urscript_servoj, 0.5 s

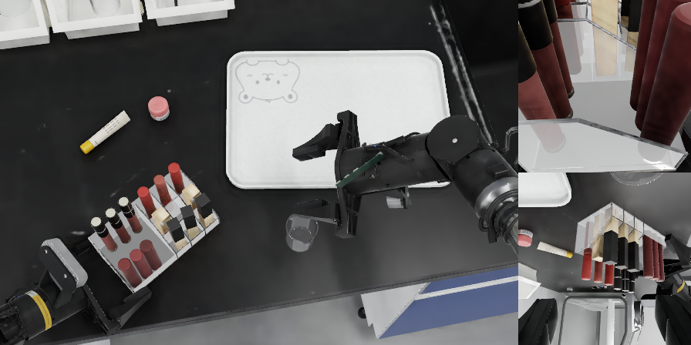R joints 5 94 -60 60 57 74, 330 -109 179, 23 74 -63, -97 22 -10, 61. L joints 10 118 -28 73 -61 -9, 307 169 18, 46 -77 -45, -85 -52 2, 97. Camera 0 8 968, 41 -7 -91, -17 -99 0
servoj([0.0933, 1.6474, -1.0455, 1.0547, 0.9979, 1.2946]) # right
rq_move(97) # right
servoj([0.1775, 2.0677, -0.4860, 1.2737, -1.0614, -0.1546]) # left
rq_move(3) # left

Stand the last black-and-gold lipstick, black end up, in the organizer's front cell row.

servoj([0.0877, 1.6583, -1.0501, 1.0500, 1.0169, 1.2978]) # right
servoj([0.2672, 1.9537, -0.3921, 1.2755, -1.0851, -0.1479]) # left
rq_move(0) # left
